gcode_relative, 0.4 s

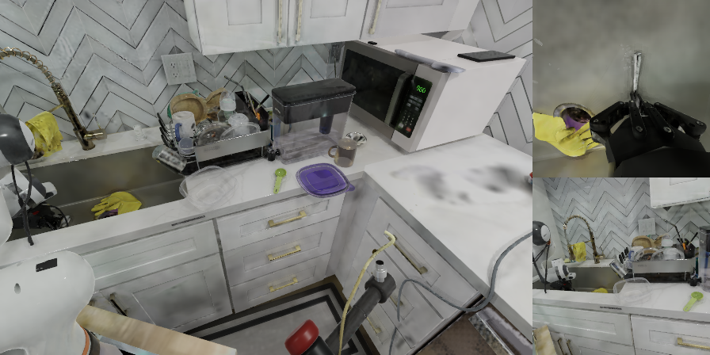R 365 555 -220, 9 2 -100, -28 96 0, 10. Camera -42 -430 588, 74 20 -64, 26 -97 -1

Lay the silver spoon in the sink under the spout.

G91 G1 X0.0 Y0.1 Z-0.4 A0.0 B0.0 C0.0 S0.0
